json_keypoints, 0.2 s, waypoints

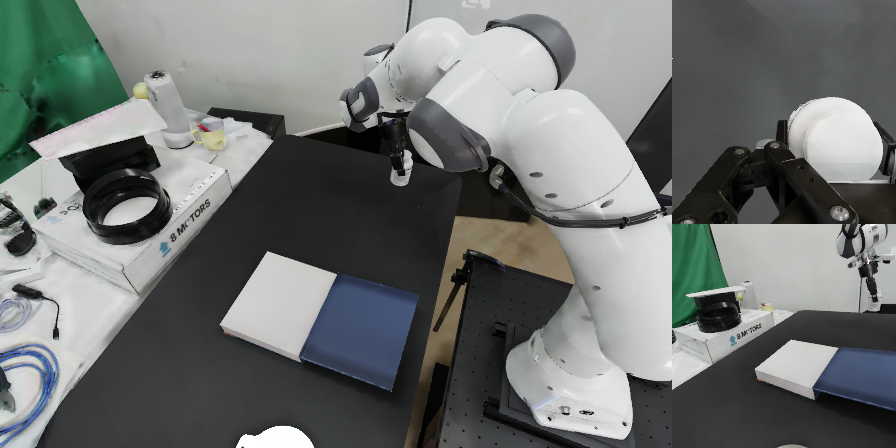R 415 -462 134, -29 -6 -96, -21 98 0, 56. Camera 282 406 842, 24 -62 -75, -93 -36 0
{"arm": {"points": [449.0, -454.8, 249.2, 422.6, -499.5, 134.4, 406.9, -424.7, 134.4]}}

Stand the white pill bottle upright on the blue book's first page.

{"arm": {"points": [467.5, -387.8, 258.4, 432.2, -409.8, 144.3, 428.0, -373.5, 144.5]}}
